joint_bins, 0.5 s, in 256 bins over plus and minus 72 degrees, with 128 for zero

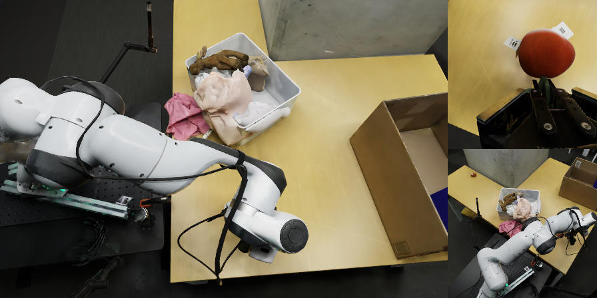R joints -26 52 2 -75 12 111 37, 637 -220 87, -14 32 -94, 92 39 0, 18. Camera 524 -421 1017, 4 44 -89, 100 -8 1

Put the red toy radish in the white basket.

138 113 128 116 127 135 136 0
